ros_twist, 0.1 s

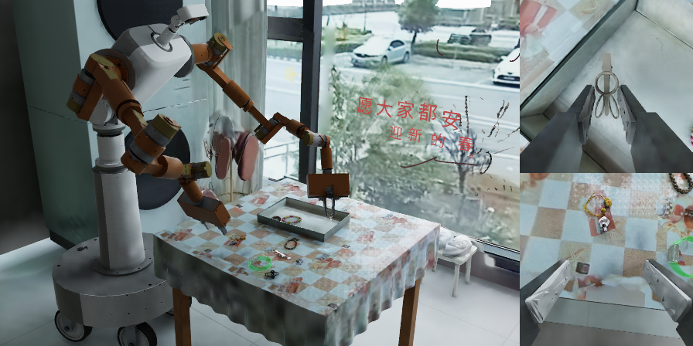R 312 -220 99, 13 51 -85, 97 -26 0, 60. L 614 139 47, 21 -49 -85, -92 -40 0, 18. Camera 999 -1677 881, -32 88 -34, 94 34 0

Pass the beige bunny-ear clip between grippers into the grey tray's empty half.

right_twist: {linear: {x: 0.000, y: 0.000, z: 0.000}, angular: {x: 0.00, y: 0.00, z: 0.00}}
right_gripper: {position: 0.059}
left_twist: {linear: {x: -0.002, y: -0.001, z: -0.048}, angular: {x: 0.00, y: 0.00, z: 0.00}}
left_gripper: {position: 0.014}
